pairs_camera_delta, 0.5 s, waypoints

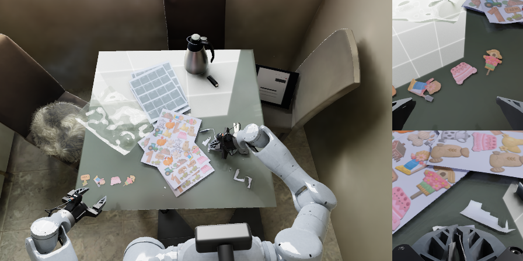R 74 76 1207, -70 20 69, 15 -90 40, 3. L -413 261 1046, 29 -31 91, 92 36 -16, 78. Camera 1146, -1 -41 -91

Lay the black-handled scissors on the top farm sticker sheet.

R: position x=+38 y=-25 z=-31 rotation rx=+0.3 ry=+14.0 rz=+30.1 grip=+36 | L: position x=+0 y=+0 z=+0 rotation rx=+0.0 ry=-0.1 rz=-0.1 grip=+1
